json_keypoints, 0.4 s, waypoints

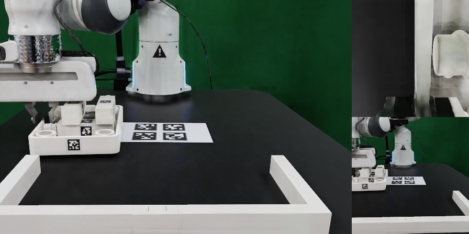R 338 -240 44, -1 1 -100, 0 100 1, 6. Camera 1019 -65 239, -95 11 -28, 11 99 2
{"arm": {"points": [338.6, -240.8, 163.6, 337.9, -252.8, 43.5, 337.9, -226.5, 43.8]}}

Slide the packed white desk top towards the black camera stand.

{"arm": {"points": [341.7, -242.0, 157.5, 341.6, -251.2, 37.4, 341.6, -231.2, 37.5]}}
